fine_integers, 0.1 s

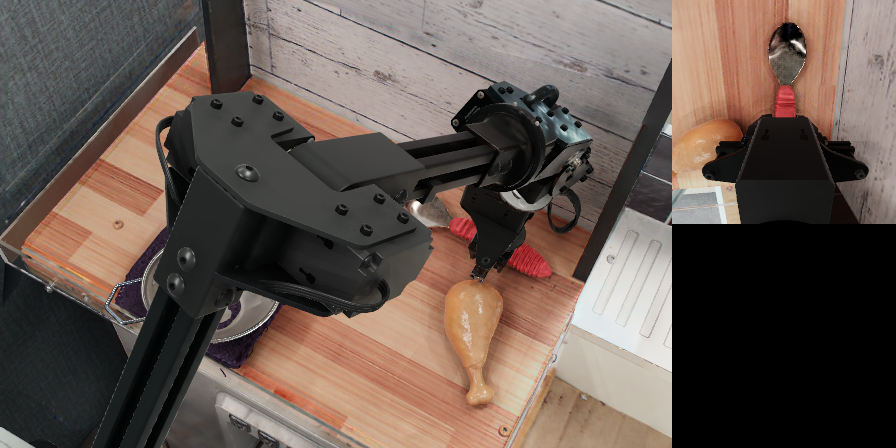R 386 -77 16, 10 9 -99, 99 1 10, 23. Camera 16 -152 621, 45 27 -85, 52 -86 0
38607,-7721,1638,21921,22302,2107,2271

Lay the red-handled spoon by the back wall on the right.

38055,-7854,3056,22859,21318,1870,3437
